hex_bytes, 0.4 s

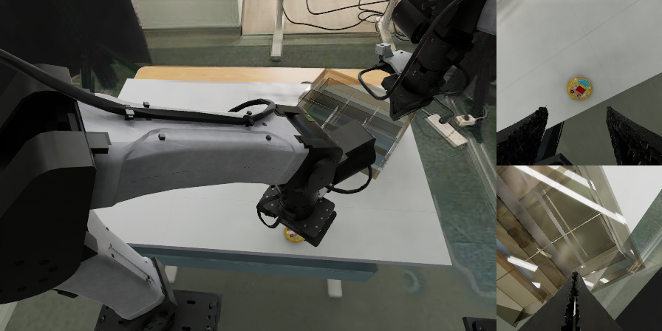R 284 445 425, -4 99 11, 94 0 34, 3. L 60 494 212, 5 100 8, 81 1 -59, 70. Camera 558, -4 82 57, 100 5 0

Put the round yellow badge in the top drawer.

800800800800800800FA880C81A9AB800800800406
